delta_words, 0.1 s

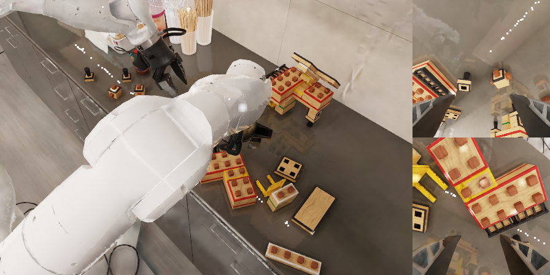R 84 678 523, 6 97 25, -96 -1 28, 44. L -73 667 723, 48 86 -16, 18 8 98, 65. Camera 807, 0 78 63, 100 0 0

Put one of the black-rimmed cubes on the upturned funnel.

R right 6 up 3 near 10 tipaway 0 open 1 L right 17 down 13 away 1 tipaway 1 ccw 6 tipleft 1 open 1
